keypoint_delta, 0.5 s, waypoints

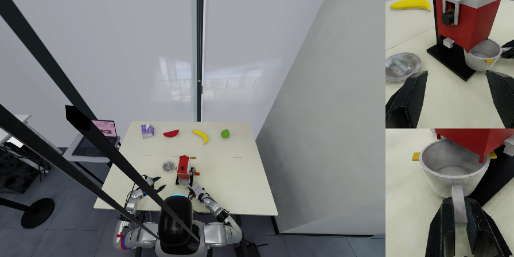R -42 973 351, -66 36 66, 71 2 70, 10. L -216 898 361, 74 29 60, 63 -1 -77, 59. Camera 1005, -2 74 67, 100 3 0

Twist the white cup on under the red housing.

R500501506503499506497498499 L500500500503500496497499503
